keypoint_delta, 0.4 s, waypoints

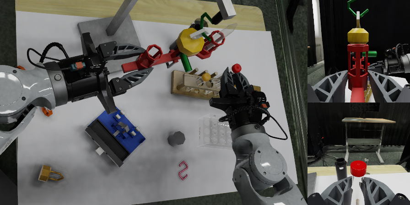R 489 736 302, -1 29 96, 100 -2 2, 15. L 224 624 256, 93 0 37, 37 0 -93, 29. Camera 924, 35 90 26, 93 -37 0

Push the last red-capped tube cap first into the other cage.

R478464432499485502464469507 L500500500490500527510500473
